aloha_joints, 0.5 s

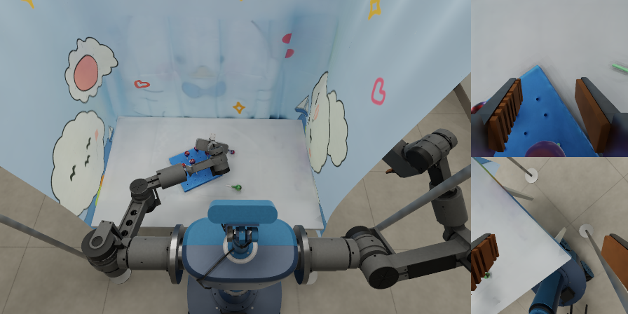R joints 54 19 -100 -70 -121 -100, 300 -494 382, 30 1 -95, -67 -71 -22, 68. L joints 10 100 -55 -43 80 -61, 563 129 86, 60 16 -78, -6 -97 -24, 35. Camera -174 26 1229, 50 -2 -86, 0 -100 2
[0.170, 1.738, -0.956, -0.746, 1.399, -1.071, 0.51, 0.944, 0.336, -1.747, -1.214, -2.110, -1.743, 1.00]

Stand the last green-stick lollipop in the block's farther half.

[0.405, 1.805, -1.023, -0.345, 1.204, -1.387, 0.51, 0.944, 0.336, -1.747, -1.214, -2.110, -1.743, 1.00]
